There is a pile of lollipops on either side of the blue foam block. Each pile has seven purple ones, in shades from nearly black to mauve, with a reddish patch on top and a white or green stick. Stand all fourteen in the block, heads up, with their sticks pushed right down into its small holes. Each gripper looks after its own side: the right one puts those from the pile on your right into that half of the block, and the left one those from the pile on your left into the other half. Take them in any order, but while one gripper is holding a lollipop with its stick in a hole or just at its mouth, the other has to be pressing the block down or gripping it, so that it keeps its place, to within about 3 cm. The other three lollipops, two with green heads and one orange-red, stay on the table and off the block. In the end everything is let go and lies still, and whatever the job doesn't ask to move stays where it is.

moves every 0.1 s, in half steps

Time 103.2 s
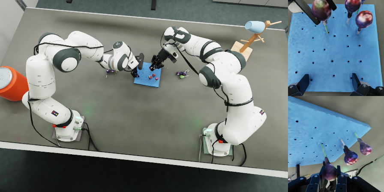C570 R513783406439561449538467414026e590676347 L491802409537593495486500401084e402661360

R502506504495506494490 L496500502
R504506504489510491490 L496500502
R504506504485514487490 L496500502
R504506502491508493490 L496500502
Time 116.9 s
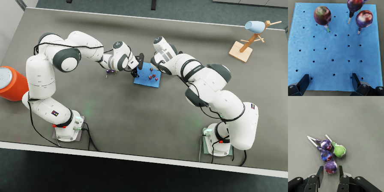C570 R566797407551584481467499406034e570675325 L491802409537593495486500401085e402661360

R516522497 L496500502
R512518497 L496500502
R510518497 L496500502
R510518497 L496500502
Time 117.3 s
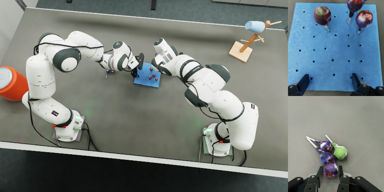C570 R568800407552584482467499406034e569676325 L491802409537593495486500401085e402661360

R508516497 L496500502
R508516497 L496500502
R508516495 L496500502
R506512497 L496500502
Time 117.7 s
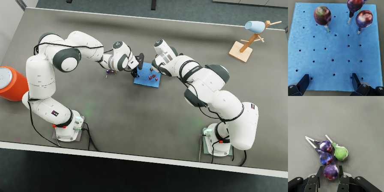C570 R569802407552583482467500405034e569677326 L491802409537593495486500401085e402661360

R504508498 L496500502
R502504498 L496500502
L496500502
L496500502
L496500502
L496500502
L496500502
R500504498500504502466 L496500502
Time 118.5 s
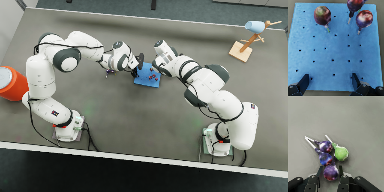C570 R569802407552583482467500406034e569677326 L491802409537593495486500401085e402661360

R500502498500504502466 L496500502
R500502498500502502466 L496500502
R500504496500502502472 L496500502
R500504496500502502472 L496500502
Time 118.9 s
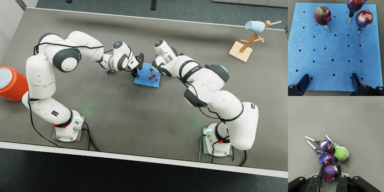C570 R569802407552583482467500406027e569677326 L491802409537593495486500401085e402661360

R500504496500502502472 L496500502
R500504496 L496500502
R500504496 L496500502
R500504496 L496500502
R500504496 L496500502
R500504496 L496500502
R500504496 L496500502
R500504496 L496500502
R500504496 L496500502
R500504496 L496500502
R500504496 L496500502
R500504496 L496500502
R500504496 L496500502
R484500505 L496500502
R471496513 L496500502
R456488522 L496500502
R443482531 L496500502
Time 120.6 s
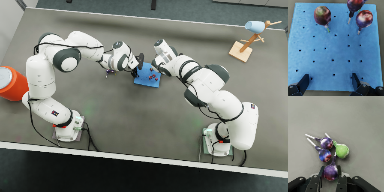C570 R567801408551584483467501406027e569677326 L491802409537593495486500401085e402661360

R443464535 L496500502
R447448535 L496500502
R445430533490492517490 L496500502
R441414532483484538490 L496500502
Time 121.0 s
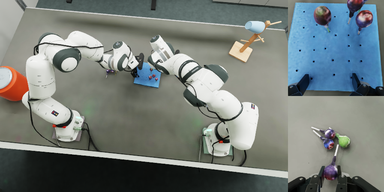C570 R559796412548586484468500405027e569677327 L491802409537593495486500401085e402661360

R434410526476470561490 L496500502
R432404520473462577490 L496500502
R427408517478458586490 L496500502
R429416511482454590490 L496500502
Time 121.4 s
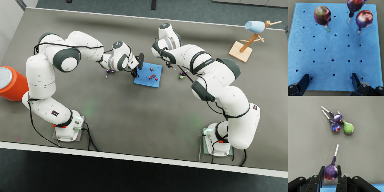C570 R549785417518596480489482402027e579669330 L491802409537593495486500401085e402661360

R430430505488452589490 L496500502
R428440501494452589490 L496500502
R428454503500452588490 L496500502
R428462505506452588490 L496500502
